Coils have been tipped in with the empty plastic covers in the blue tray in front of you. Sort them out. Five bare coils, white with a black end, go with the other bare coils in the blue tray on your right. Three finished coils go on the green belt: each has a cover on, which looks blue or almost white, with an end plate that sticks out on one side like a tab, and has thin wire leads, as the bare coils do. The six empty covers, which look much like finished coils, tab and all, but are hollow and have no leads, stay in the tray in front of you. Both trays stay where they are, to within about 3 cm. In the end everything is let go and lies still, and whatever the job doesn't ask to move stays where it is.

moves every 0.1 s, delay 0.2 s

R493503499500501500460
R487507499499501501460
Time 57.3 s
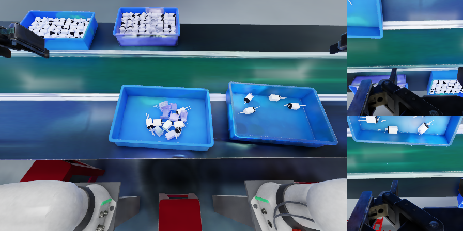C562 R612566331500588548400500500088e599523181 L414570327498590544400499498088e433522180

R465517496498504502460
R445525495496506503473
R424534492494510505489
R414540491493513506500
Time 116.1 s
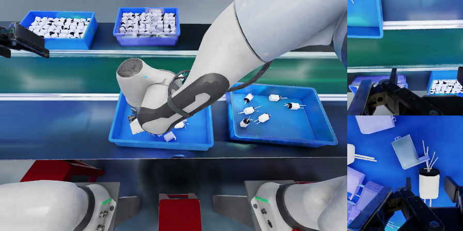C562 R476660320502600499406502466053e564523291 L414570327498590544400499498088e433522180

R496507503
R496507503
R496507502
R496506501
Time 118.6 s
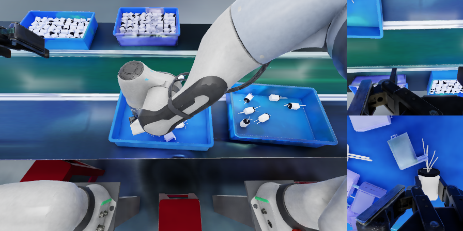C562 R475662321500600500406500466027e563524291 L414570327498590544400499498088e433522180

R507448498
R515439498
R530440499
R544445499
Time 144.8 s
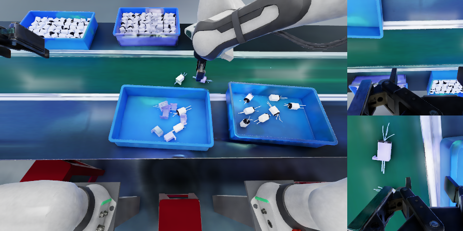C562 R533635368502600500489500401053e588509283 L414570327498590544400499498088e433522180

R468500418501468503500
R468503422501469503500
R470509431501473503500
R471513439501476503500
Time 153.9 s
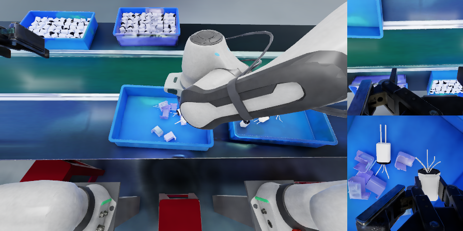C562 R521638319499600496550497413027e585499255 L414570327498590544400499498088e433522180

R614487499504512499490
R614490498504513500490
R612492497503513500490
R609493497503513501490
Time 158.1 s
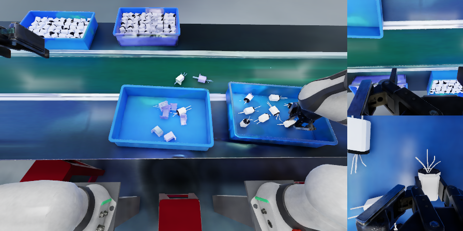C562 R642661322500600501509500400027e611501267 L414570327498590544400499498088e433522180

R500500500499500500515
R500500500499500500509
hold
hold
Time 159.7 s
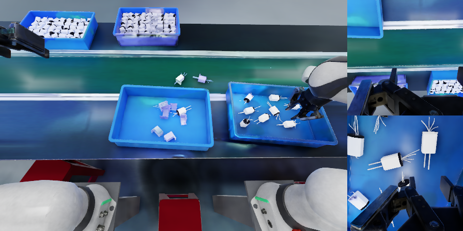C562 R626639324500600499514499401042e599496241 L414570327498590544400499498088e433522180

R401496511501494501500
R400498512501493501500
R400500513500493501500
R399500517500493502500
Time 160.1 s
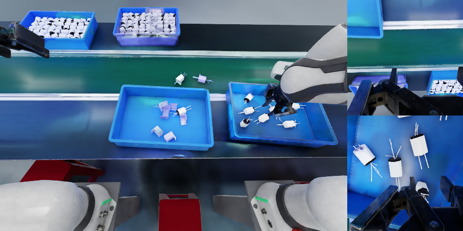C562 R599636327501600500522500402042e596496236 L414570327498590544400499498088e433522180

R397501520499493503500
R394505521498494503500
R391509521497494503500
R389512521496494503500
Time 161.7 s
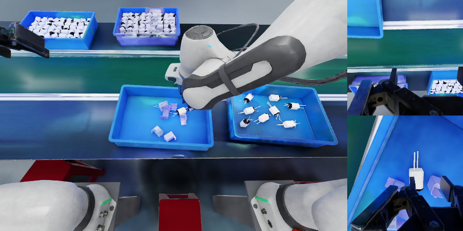C562 R520648338501600500544499410042e582505276 L414570327498590544400499498088e433522180

R485515505
R485513506
R486514506
R486514506
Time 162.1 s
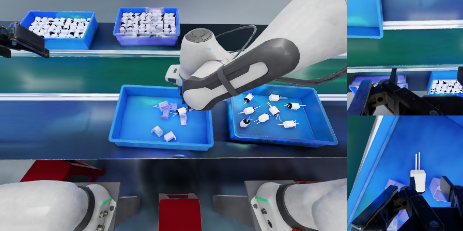C562 R520649338501600500544499410042e582506278 L414570327498590544400499498088e433522180

R488514504
R491513502
R495509501
R499505500
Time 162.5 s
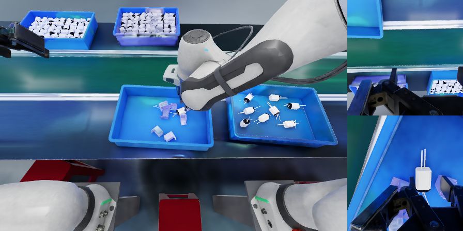C562 R517651340500600500543500410042e580508279 L414570327498590544400499498088e433522180

hold
R502496499
R502495499
R502495499
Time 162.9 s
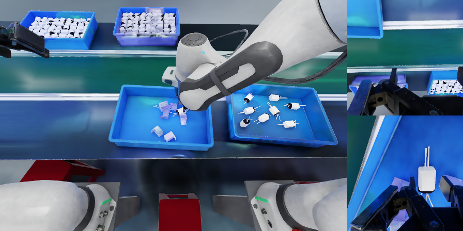C562 R516654340499600499543499410042e579510282 L414570327498590544400499498088e433522180

R502495498
R502496498
R502496498
R502496498
R502496498
R503498497
R503499496
R503500495
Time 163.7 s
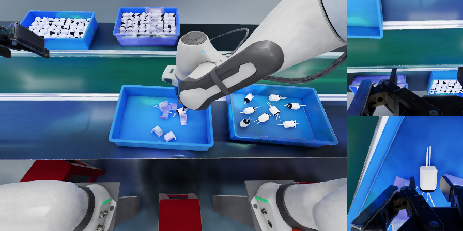C562 R516653341499600500543500410042e580509282 L414570327498590544400499498088e433522180

R503501496
R502500497
hold
hold
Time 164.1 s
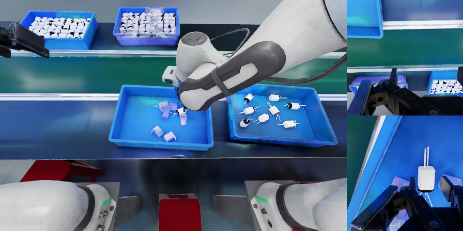C562 R516653340499600500543500410042e580509281 L414570327498590544400499498088e433522180

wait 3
R498503503
R496505505
R492510508
R489516511
R489522511
R489529511500501500500
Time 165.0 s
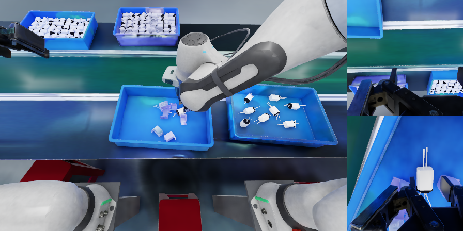C562 R516653340500600500543500410042e580509281 L414570327498590544400499498088e433522180

R489532510
R489533511
R489528510
R490524511
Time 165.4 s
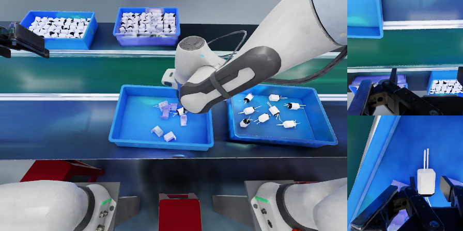C562 R516656340501600500542500409042e579511283 L414570327498590544400499498088e433522180

R495516506
R500511502
R500509502
R500509502
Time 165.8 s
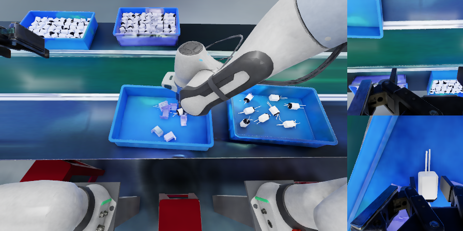C562 R516660340501600499542499409042e578512286 L414570327498590544400499498088e433522180

R499509502
R499508503
R499507503
R498507502
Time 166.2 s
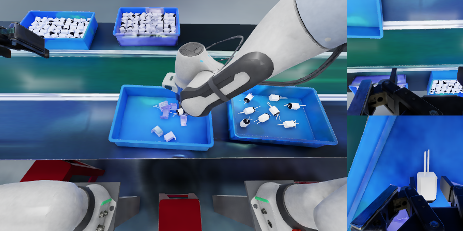C562 R517660339501600500542499409042e577513286 L414570327498590544400499498088e433522180

R497506501
R497504501
R497502501
R498500502
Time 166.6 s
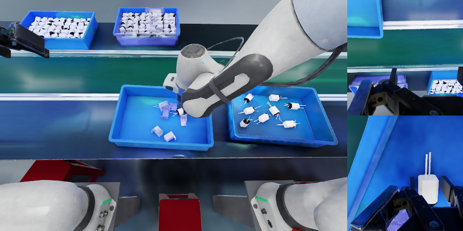C562 R517662340500600500542500409042e577513287 L414570327498590544400499498088e433522180

R498499503
R498499503
R498499503
R499500502
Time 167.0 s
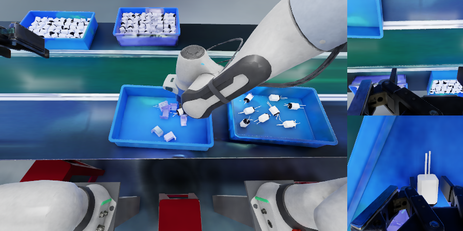C562 R517662339500600500542500409042e577513287 L414570327498590544400499498088e433522180

hold
hold
R501500500499500500460
R501500500499500500460
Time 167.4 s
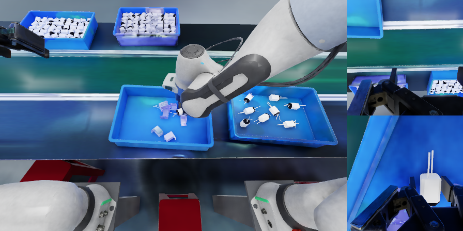C562 R516662340500600501542501409042e577513287 L414570327498590544400499498088e433522180

R501499500500500500460
R501499499499500500473
R501499499500500500473
R501499499500500500473
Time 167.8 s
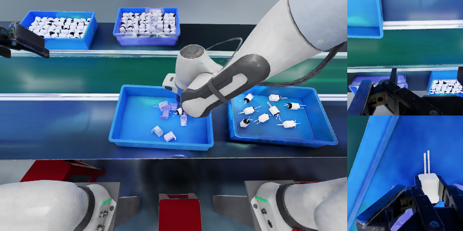C562 R516662340500600500542501409027e577514287 L414570327498590544400499498088e433522180

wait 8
R501493497
R501486495
R500471490
R500457485
R505444482500502500490
R513438480500504500490
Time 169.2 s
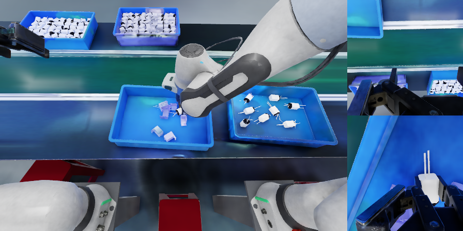C562 R515660340500600500542500409027e578512286 L414570327498590544400499498088e433522180

R529442482501509500490
R541448485501513499490
R558458489501521499490
R570465493501527500490
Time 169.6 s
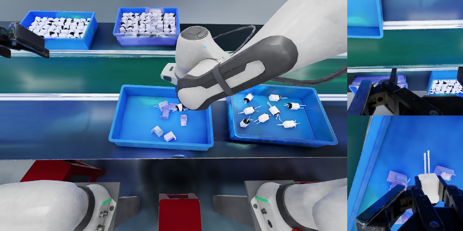C562 R517645336500600499535499406028e582505275 L414570327498590544400499498088e433522180

R583473498502538500490
R593478502502546500490
R600484505502555499490
R601488507502559500490
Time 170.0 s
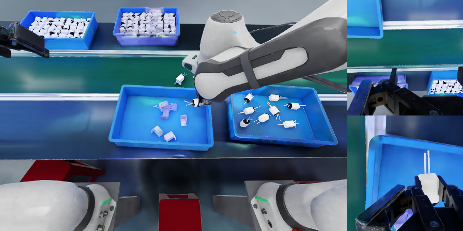C562 R535637336500600498507498400028e587499261 L414570327498590544400499498088e433522180

R601491508502563500490
R600493509502565500490
R596494509502564500490
R592495510503561500490
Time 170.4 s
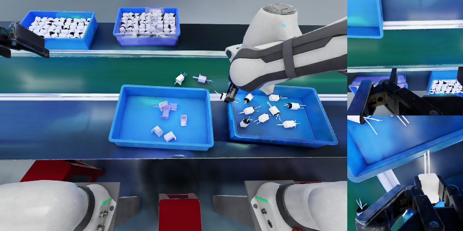C562 R566634340501600498449499414028e593497252 L414570327498590544400499498088e433522180

R581501510503553500490
R572506509503546500490
R560518509503538499490
R551529509502533499490
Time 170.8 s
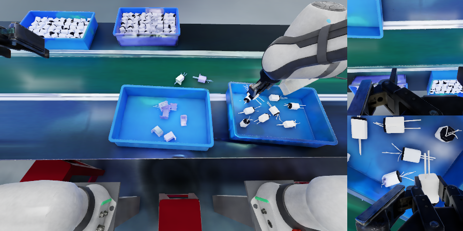C562 R593634343500600498409499459028e596497252 L414570327498590544400499498088e433522180

R539546508501528499490
R530558508501526499490
R519563508501520500490
R511563507501515500490
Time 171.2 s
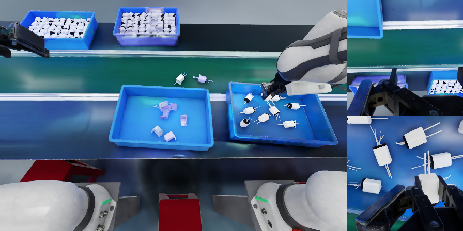C562 R609641344500600499400500493028e600498258 L414570327498590544400499498088e433522180

R506550507501508500490
R504536508501504500490
R503520510
R502508510
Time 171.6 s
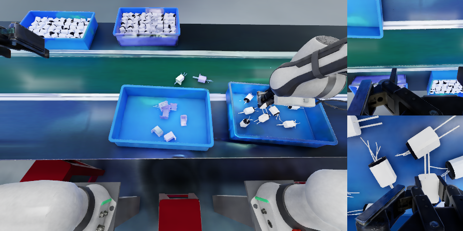C562 R612657344500600499400500507028e605502273 L414570327498590544400499498088e433522180

R502502510
R502499509
R502500507
R502500507
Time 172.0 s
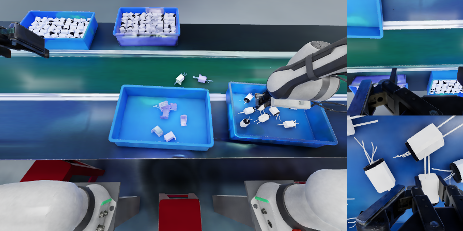C562 R612661344499600498400500508028e606504277 L414570327498590544400499498088e433522180

R502501505
R501501504
R500502502
R499502501
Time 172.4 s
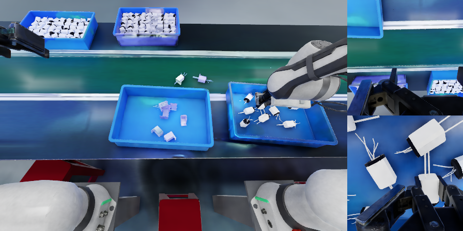C562 R613660346500600500400500508028e606504277 L414570327498590544400499498088e433522180

R499502501
hold
hold
hold
